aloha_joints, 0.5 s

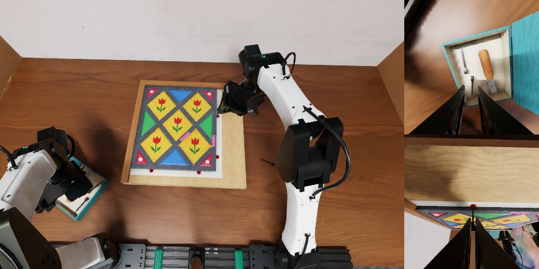R joints 14 130 118 -71 -29 104, 445 -70 118, -1 51 -86, -100 0 1, 6. L joints 23 84 47 -57 -6 -110, 185 359 61, -10 10 -99, 71 71 0, 20. Camera 48 -1 751, 43 -1 -90, 1 -100 2
[0.408, 1.459, 0.822, -0.992, -0.113, -1.925, 0.22, 0.241, 2.278, 2.055, -1.232, -0.514, 1.817, 0.07]

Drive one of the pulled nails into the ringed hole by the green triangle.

[0.408, 1.459, 0.822, -0.992, -0.113, -1.925, 0.22, 0.242, 2.311, 2.077, -1.246, -0.513, 1.817, 0.00]
